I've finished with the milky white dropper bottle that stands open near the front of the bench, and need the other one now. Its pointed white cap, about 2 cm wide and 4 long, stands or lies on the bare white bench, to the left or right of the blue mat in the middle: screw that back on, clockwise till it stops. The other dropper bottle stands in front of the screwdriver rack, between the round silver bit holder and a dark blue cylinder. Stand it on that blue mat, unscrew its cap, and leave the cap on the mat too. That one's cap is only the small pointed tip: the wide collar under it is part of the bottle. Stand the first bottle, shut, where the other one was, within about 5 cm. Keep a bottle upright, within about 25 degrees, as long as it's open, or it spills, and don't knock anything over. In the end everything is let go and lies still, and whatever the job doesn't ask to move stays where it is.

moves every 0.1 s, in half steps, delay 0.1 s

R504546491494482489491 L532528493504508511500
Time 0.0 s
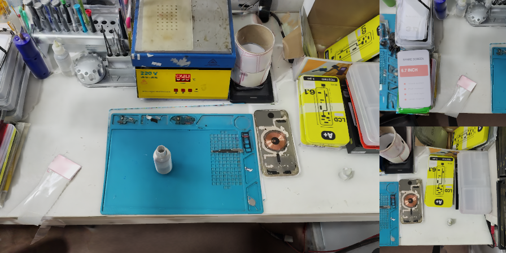C563 R579574323498586550600501502098 L414577318499590544600499504098

R510590483487462476491 L564558486508516521500
R514624474481446469486 L590576478515524529493
R520624476484438464491 L585564482528522530493
R523616484488432464486 L575554495540518527493
R524616487490428465491 L573554503544516525500
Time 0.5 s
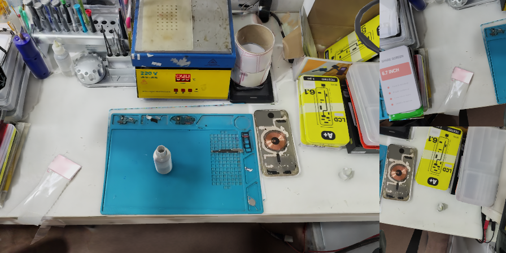C563 R580595317496593537596493527079 L431593312497589546598512483091

R526616488489426466486 L576556507547514517494
R526618486489424466491 L580554508552514511500
R525620485489422471486 L580550508554510503494
R524622487488422473491 L584546510557510496500
R523626489487422476488 L587542512559504487494
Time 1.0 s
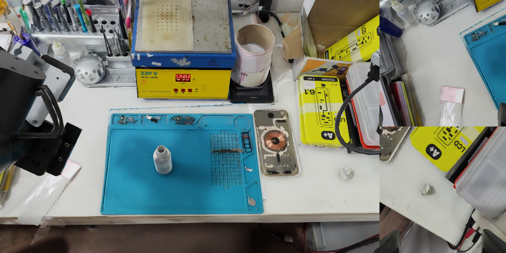C563 R584622311498597525573485566057 L450612307500577564589530465083

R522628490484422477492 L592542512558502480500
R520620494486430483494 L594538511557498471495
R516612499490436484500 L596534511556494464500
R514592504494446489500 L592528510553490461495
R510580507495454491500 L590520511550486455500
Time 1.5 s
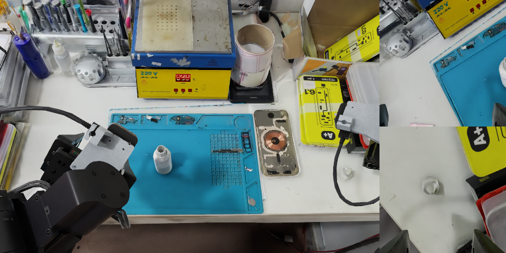C563 R586647308498599512538489592046 L468631304511558581584538462075

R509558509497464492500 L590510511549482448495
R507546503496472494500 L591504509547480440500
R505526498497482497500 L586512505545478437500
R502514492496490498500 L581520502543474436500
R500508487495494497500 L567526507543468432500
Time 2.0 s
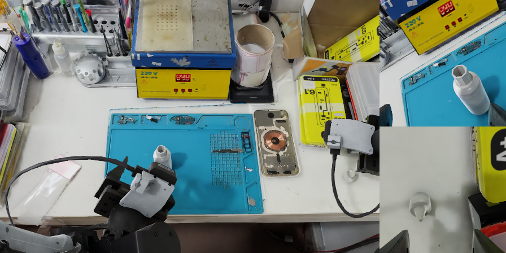C563 R588657311500599513521488597046 L482646302515538591589536471070

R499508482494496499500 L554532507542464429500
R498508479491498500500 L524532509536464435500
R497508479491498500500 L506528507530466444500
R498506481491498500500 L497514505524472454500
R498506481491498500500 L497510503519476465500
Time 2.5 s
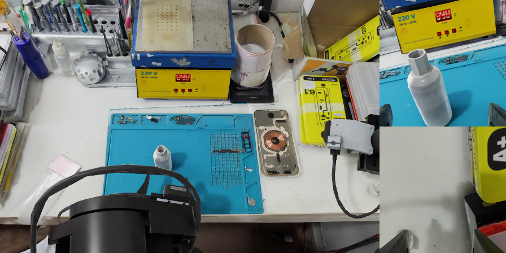C563 R588657311501599514519487597046 L491659303508516598599513490070

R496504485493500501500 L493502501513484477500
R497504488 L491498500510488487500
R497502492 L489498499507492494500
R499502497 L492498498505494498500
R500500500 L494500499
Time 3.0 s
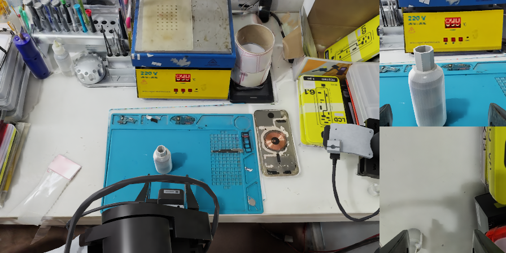C563 R588658309500599510518490598046 L491659303502509600600500498070

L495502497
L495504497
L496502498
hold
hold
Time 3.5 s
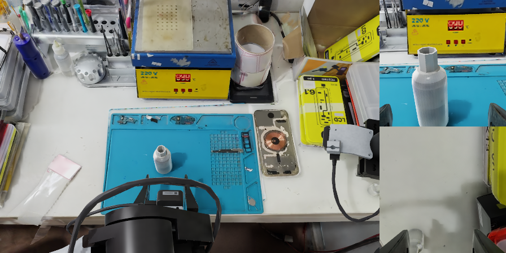C563 R588658309500600510519490598046 L490659303501507600600500499070

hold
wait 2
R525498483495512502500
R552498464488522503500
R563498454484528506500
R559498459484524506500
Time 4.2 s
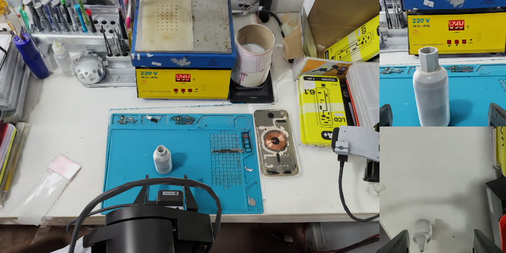C563 R593658305500600507528494596046 L490659303500507600600500500070

R541498468487516505500
R530498474489510506500
R500500500500500500500
R500500500
R494502508
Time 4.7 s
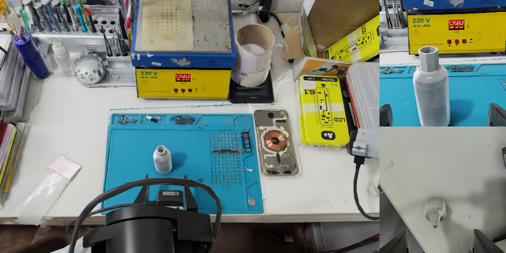C563 R597658302498600502535499594046 L490659303500507600600501500070

R495502506
R499512502506512492500 L497510516498492499500
R502522496509522485500 L492520532498486499500
R505528494512528479492 L489524543498480499489
R513526501518532475492 L482524549500478500489
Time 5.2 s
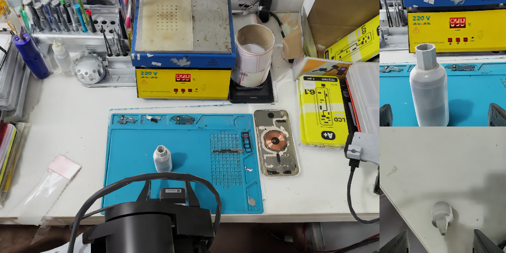C563 R596661299500600501540499592044 L491661305497508600600501503067

R519512516521526479495 L482520534499484502494
R522512523519518482500 L487514523500488500491
R522514528517512486500 L490508517500490500491
R519520526514508489500 L492506516501492498495
R512524517510506493500 L490504517501490498500
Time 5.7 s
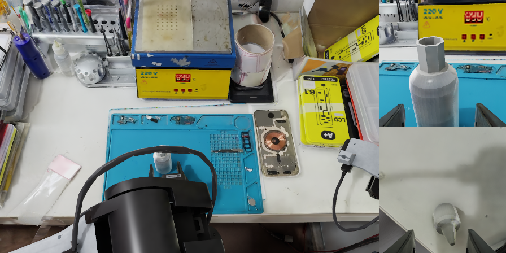C563 R597665298510599506550490586038 L489664311488508599599502512051

R509522513507504494500 L489504515501492498500
R509518513507504494500 L491504514501492498500
R509518513507504494500 L492502512501492498500
R510518511507504494500 L492504512501494498500
R509516509506502496500 L491502509503494499500
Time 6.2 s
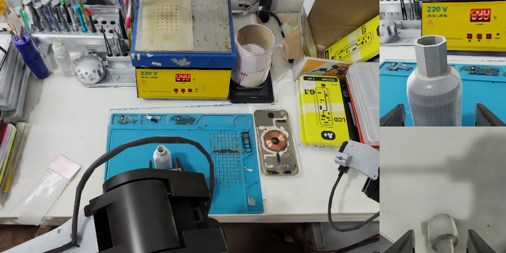C563 R598670299512599507552488585038 L488665313484509598599502515051

R507510510506502496500 L492500507503494497500
R505504509506500496500 L495498506
R505502509504500495500 L496494505
R504502506 L496494505
R505502504 L494494504
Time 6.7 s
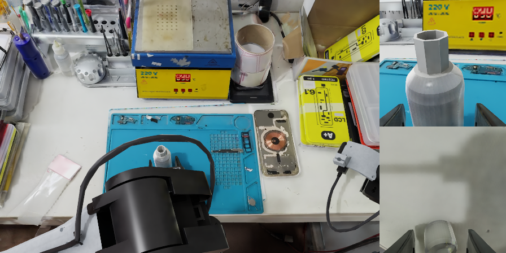C563 R598671300513599509552486584038 L488666314483508598599502517051

R503502503 L497496503
L497496501
hold
hold
hold
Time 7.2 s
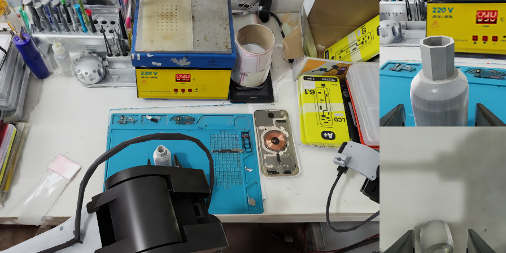C563 R599671300514599510552484584038 L487666314482507598598501518051

hold
hold
R502500496499500502495
R505500494499500502495
R505500494499500502493
R503500495499500502495
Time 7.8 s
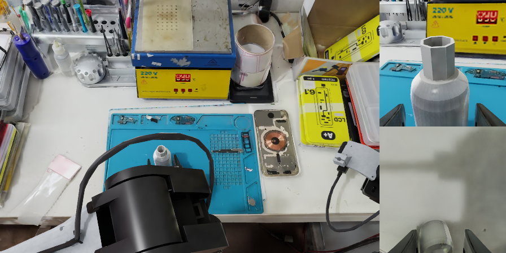C563 R599671300514598510553484584033 L487665314482507598598501518051

hold
hold
hold
hold
R501500498500498500486 L500500500500500500467
R501500498500498500486 L500500500500502500467
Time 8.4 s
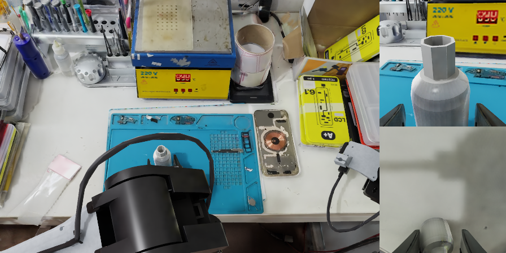C563 R600671300514599510553484583026 L487666314482507598598501518043

R500498500500498500492 L500500500500502500482
R500498500500500500493 L500500500498500499486
R500500500500500500493 L500502500497500501486
L502502501499500502486
R489454495500496500490 L504488502
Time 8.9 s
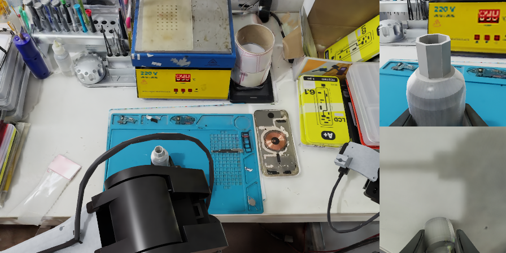C563 R600671300514599510552484584022 L486666314481507598598501519032

R478408490499492502490 L505478503
R459372490497482501490 L506470501
R442366487492472503490 L511462501499502497490
R406400485484452506490 L523466497500506496490
R378432477477436507490 L529476494499510497490
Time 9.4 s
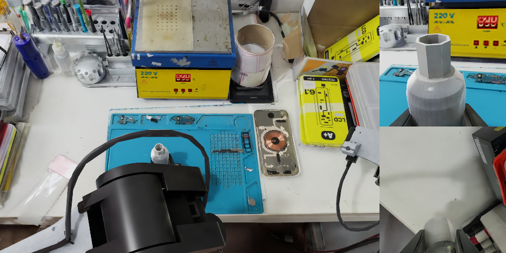C563 R595652302516597517543478588022 L487662314481507598598502519032

R358460478474422503490 L538492489498512499490
R356468487478418501490 L546496486498514499490
R360468502485420500490 L553498485499516497490
R365466510489422499490 L553500485499516497490
R366468513490426498490 L547504489501514498490
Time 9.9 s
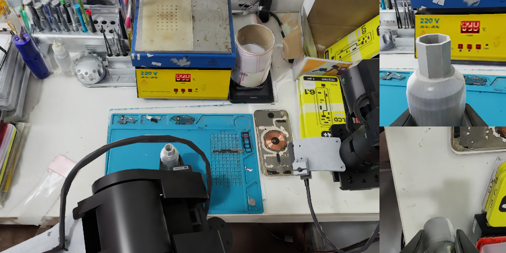C563 R567644302507599511489489599022 L492660313487508599599501513032

R364470514490430498490 L541508488500512500490
R362470513490436498490 L533516491499512502490
R361470515491440496490 L527518490499510502490
R362470513491446496490 L521522492499508502490
R361470511491450496490 L516524494498506499490
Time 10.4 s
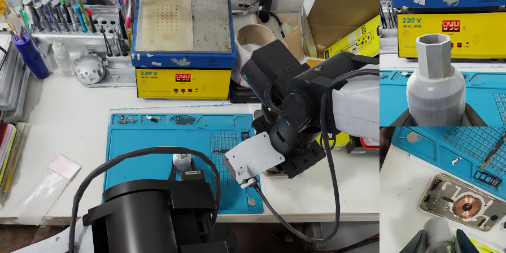C563 R538639306505599509444495583022 L498661312492507599600501508032

R364470508491454496490 L513520495
R366472504490458493490 L511518496
R383488501490466493490 L509518495
R400506498490472493490 L507516494
R442532491490484493490 L507512494
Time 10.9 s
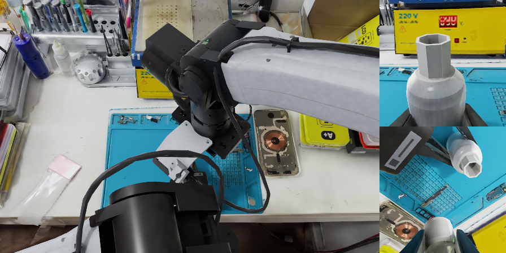C563 R510635311504600508423498563022 L499663312492507599600501508032

R470548488492490494490 L509512495
R487546490495496497490 L509512495
R485542495 L507510494
R485530495 L504506495
R485518495
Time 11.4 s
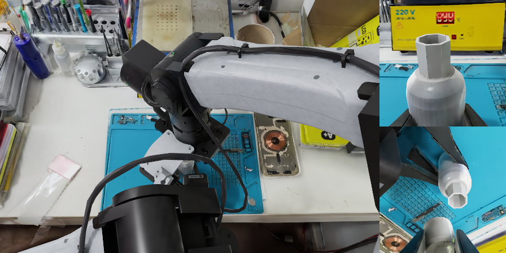C563 R506643310508600505420503560022 L499664311494508600600501506032

R485510493
R488508492
R488508492
R491508491
R493506492
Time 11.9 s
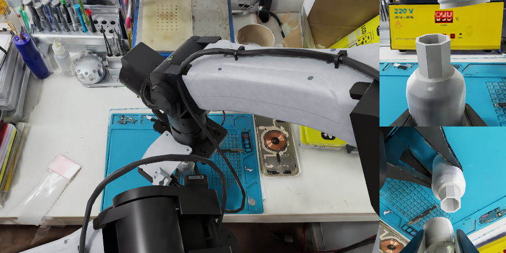C563 R505644311507600505420502559022 L500665311494508600600500506032

R495504496
hold
hold
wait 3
R495500502504500506490
R489500504508500512490
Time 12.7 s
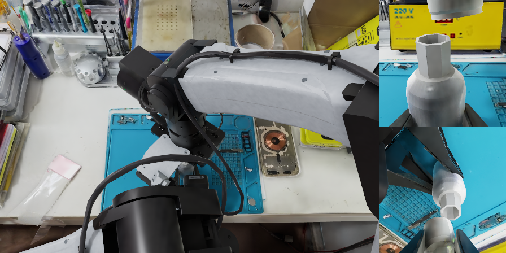C563 R504645310506600504419503559022 L500665311494508600600500506032

R486500507509500518490
R481492509511500523490
R482486509510500520490 L499494502
R488482508509500515490 L501492503
R491482509507500510490 L501492503
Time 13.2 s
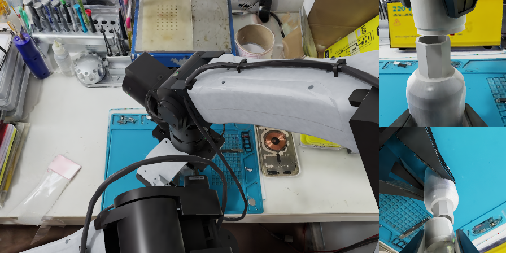C563 R502647310499600507419495559022 L500666311495509599600502505032

R494480508506500507490 L500494500
R495480506504500506490 L500494500
R495480506504500506490 L500496500
R496480505504500506490
R498486504
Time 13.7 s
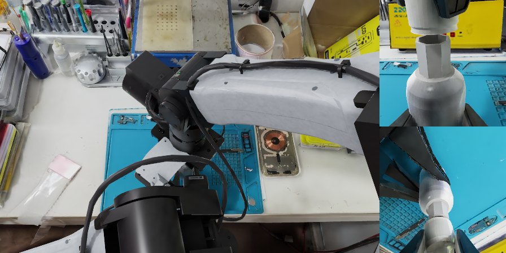C563 R501646310497600509419492559022 L500665311494508600600501506032

R499494502
hold
R503504499
R503504499
R503504499
R503504499
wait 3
R501506503
R501508503
R503514503
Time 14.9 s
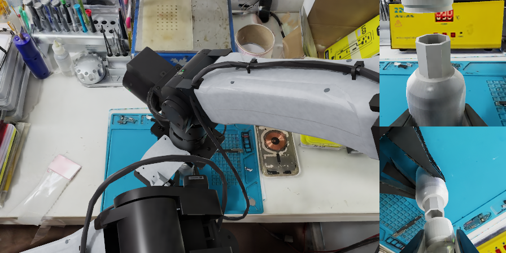C563 R501644311495599510419490558022 L500665311494508600600501506032

R503522503
R504526502
R501528503
R499528502
R499528502
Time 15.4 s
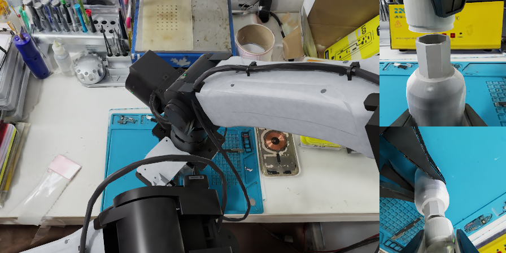C563 R501647311494599510419489558022 L500665311494508600600501506032

R502528501
R500528504
R498522504
R498516504
R500512504
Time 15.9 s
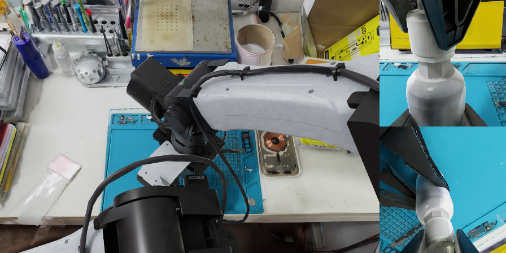C563 R501650310495599510419490558022 L500665311494508600600501506032

R500510504
R500510504
R500508504
R500506504
R500502504503500499504
R500500504503500499490
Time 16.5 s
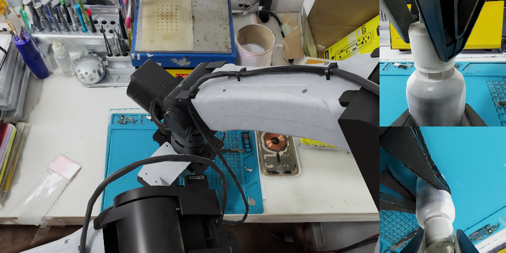C563 R501651310495599509419491558022 L500665311494508600600501506032

R500500504503500499493
R498500504502500501493
R498500504502500501493
hold
R499500502500500500514 L500502500
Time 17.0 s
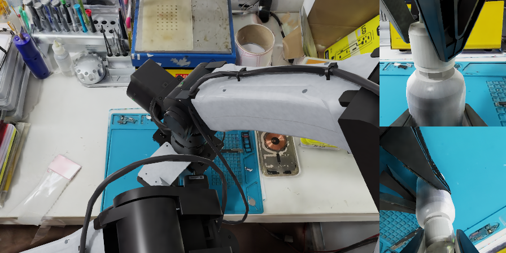C563 R501651310495599509419491558022 L500665311494508600600501506032

R499500502500500500509 L500504500
R499500502500500500505 L500504500
R503500497 L500504500
R503502495485500491500 L497504501
R503506495470500484500 L499504502
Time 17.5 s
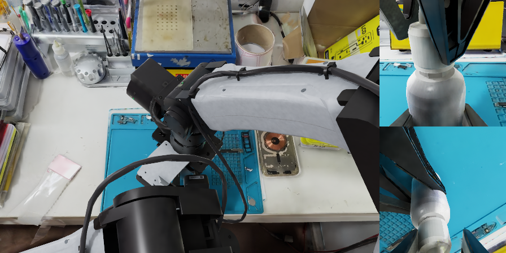C563 R501651311495599510419490558031 L500665311494508600600500506032

R503504495473500487500 L498506499
R502498492481498493500 L498506499
R501494487489498499500 L501506498
R498490486491498500500 L499506497
R498492486494498499500 L497508497
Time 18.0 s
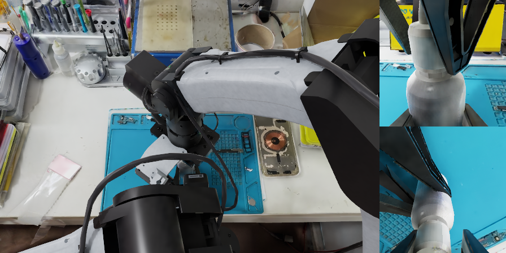C563 R501653312501600501419500559031 L500664311494508600600499506032

R499492488494500499500 L496508498
R498494490 L496508498
R499494493 L496508500
R499498493 L496506500
R502500496 L498504499
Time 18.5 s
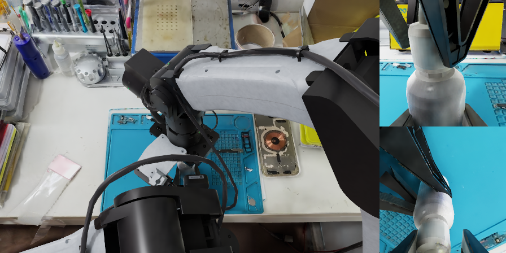C563 R501652311501600498419502559031 L500665311494508600600500506032

hold
hold
hold
R500500500500500500479
R500500500500500500479
